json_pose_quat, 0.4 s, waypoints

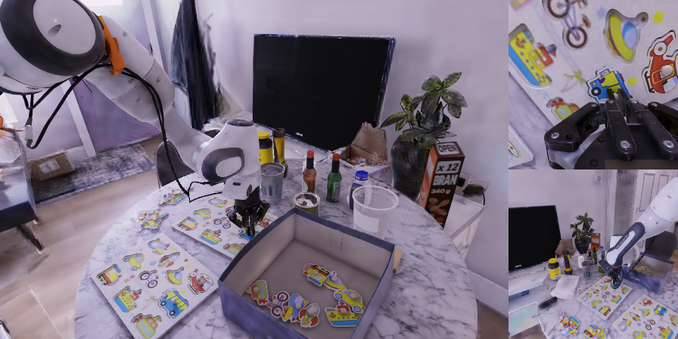R 636 46 21, 0 0 -100, 91 -42 0, 11. Camera 147 -421 599, 66 58 -48, 64 -77 -6
{"arm": {"position": [0.636, 0.046, 0.021], "rotation": [0.001, -0.843, -0.538, -0.001], "gripper": 0.011}}

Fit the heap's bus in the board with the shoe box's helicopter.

{"arm": {"position": [0.630, 0.051, 0.070], "rotation": [0.001, -0.841, -0.541, -0.001], "gripper": 0.023}}
